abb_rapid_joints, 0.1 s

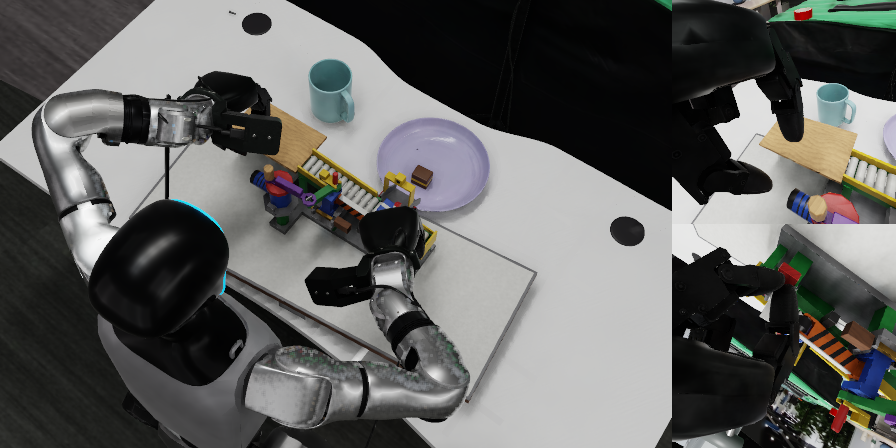R joints -50 -54 75 -10 -36 26 -1, 328 -78 125, 24 -5 -97, 60 79 11, 0, tips -7 82 126, -5 91 125, -48 45 62. L joints -97 74 -103 -18 -55 47 24, 334 172 227, 1 -16 -99, -100 3 -1, 37, tips 5 -65 132, 5 -107 131, -40 -46 63. Camera -286 -384 1383, 42 27 -86, 55 -84 0
T_ROB_R: MoveAbsJ [-49.5,-53.5,74.8,-10.2,-35.8,26.0,-1.4], vmax, fine, tool0;
T_ROB_R: g_MoveTo 0.0;
T_ROB_R: Set_thumb [-7.3,82.1,126.5];
T_ROB_R: Set_index [-4.6,91.1,124.8];
T_ROB_R: Set_middle [-47.7,45.3,62.5];
T_ROB_L: MoveAbsJ [-96.8,74.2,-102.7,-18.2,-55.4,47.2,23.6], vmax, fine, tool0;
T_ROB_L: g_MoveTo 36.6;
T_ROB_L: Set_thumb [4.8,-65.2,132.1];
T_ROB_L: Set_index [5.1,-107.0,131.1];
T_ROB_L: Set_middle [-40.0,-46.1,63.0];

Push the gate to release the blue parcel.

T_ROB_R: MoveAbsJ [-48.8,-52.8,75.5,-9.4,-36.5,26.2,-2.2], vmax, fine, tool0;
T_ROB_R: Set_thumb [-7.3,82.3,126.4];
T_ROB_R: Set_index [-4.6,91.2,124.8];
T_ROB_L: g_MoveTo 42.6;
T_ROB_L: Set_thumb [4.9,-65.6,132.0];
T_ROB_L: Set_index [5.3,-106.2,130.9];
